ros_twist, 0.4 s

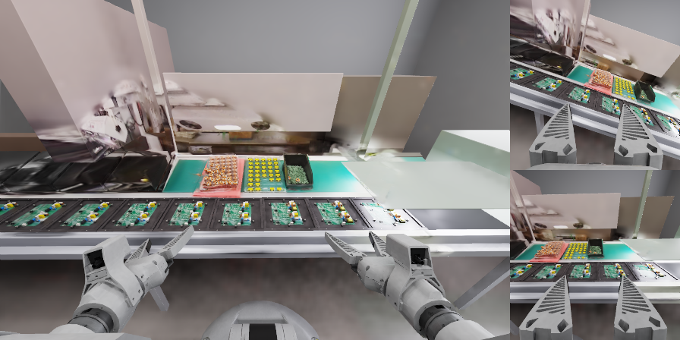R 222 -247 232, 94 3 -35, 2 -100 -1, 119. L 214 267 238, 93 1 -36, 13 -95 29, 119. Base. Camera -118 27 649, 87 0 -50, 0 -100 0

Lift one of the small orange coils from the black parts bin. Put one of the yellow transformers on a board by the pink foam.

right_twist: {linear: {x: 0.000, y: 0.000, z: 0.000}, angular: {x: 0.00, y: 0.00, z: 0.00}}
right_gripper: {position: 0.119}
left_twist: {linear: {x: 0.000, y: 0.000, z: 0.000}, angular: {x: 0.00, y: 0.00, z: 0.00}}
left_gripper: {position: 0.119}
cmd_vel: {linear: {x: 0.043, y: -0.026}, angular: {z: 0.047}}
